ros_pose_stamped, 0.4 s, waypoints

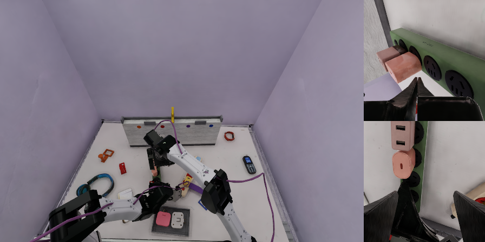R 346 69 131, 33 18 -93, 30 -95 -8, 71. L 297 95 61, 82 -9 -56, -56 3 -83, 0. Camera -46 -24 880, 69 -1 -72, 1 -100 3
right_pose: {position: {x: 0.3460, y: 0.0686, z: 0.1309}, orientation: {x: -0.971, y: -0.144, z: -0.178, w: 0.065}}
right_gripper: {position: 0.0708}
left_pose: {position: {x: 0.2968, y: 0.0949, z: 0.0609}, orientation: {x: -0.599, y: 0.650, z: -0.352, w: 0.307}}
left_gripper: {position: 0.0000}

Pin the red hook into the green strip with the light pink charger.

right_pose: {position: {x: 0.3531, y: 0.0990, z: 0.1137}, orientation: {x: -0.969, y: -0.085, z: -0.229, w: 0.044}}
right_gripper: {position: 0.0720}
left_pose: {position: {x: 0.2967, y: 0.0956, z: 0.0594}, orientation: {x: -0.602, y: 0.652, z: -0.350, w: 0.301}}
